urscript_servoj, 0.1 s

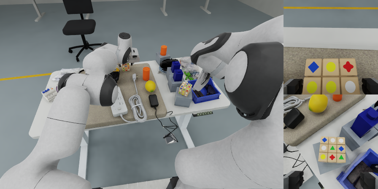R joints -9 -11 -12 -143 24 136 -45, 449 -382 184, 21 26 -94, 79 -62 1, 77. L joints -20 59 4 -55 7 132 18, 810 5 91, 34 4 -94, 9 -100 -1, 77. Camera -119 -2 728, 69 -8 -72, -12 -99 0
servoj([-0.1572, -0.1909, -0.2113, -2.5032, 0.4193, 2.3810, -0.7782]) # right
rq_move(5) # right
servoj([-0.3559, 1.0328, 0.0695, -0.9671, 0.1150, 2.3124, 0.3057]) # left
rq_move(4) # left

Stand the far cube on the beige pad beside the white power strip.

servoj([-0.2188, -0.2420, -0.1223, -2.4259, 0.0781, 2.2194, -0.4726]) # right
rq_move(0) # right
servoj([-0.3471, 1.0576, 0.0651, -0.9285, 0.1077, 2.3032, 0.3125]) # left
rq_move(0) # left
